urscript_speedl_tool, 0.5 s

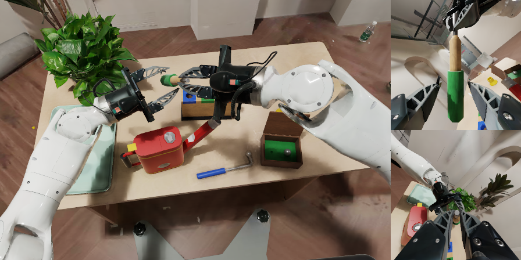R -20 440 366, -87 34 35, 8 -60 80, 9. L -67 518 432, 89 -13 43, 39 70 -60, 54. Camera 817, 0 88 48, 100 0 0

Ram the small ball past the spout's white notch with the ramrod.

speedl(in_tool([0.000, 0.000, 0.000, 0.00, 0.00, 0.00]), a=5) # right
rq_move(255) # right
speedl(in_tool([0.000, -0.001, 0.006, 0.00, 0.00, 0.00]), a=5) # left
rq_move(89) # left
